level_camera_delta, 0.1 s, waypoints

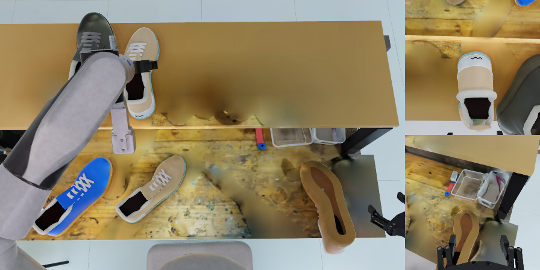R 425 844 103, -31 58 75, 93 0 38, 69. L -152 732 396, 1 85 52, -100 3 -5, 69. Camera 1118, 0 95 31, 100 0 0

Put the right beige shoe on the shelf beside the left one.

L498497500501499500501
